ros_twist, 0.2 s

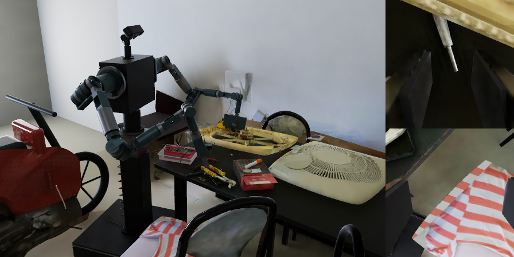R 536 -266 189, 29 14 -95, 43 -90 0, 59. L 490 470 29, -9 -25 -96, -99 -5 11, 26. Camera 979 -1680 897, -32 88 -34, 94 34 0

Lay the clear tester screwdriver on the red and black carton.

right_twist: {linear: {x: 0.000, y: 0.000, z: 0.000}, angular: {x: 0.00, y: 0.00, z: 0.00}}
right_gripper: {position: 0.058}
left_twist: {linear: {x: -0.004, y: -0.001, z: -0.005}, angular: {x: 0.00, y: 0.03, z: 0.00}}
left_gripper: {position: 0.024}
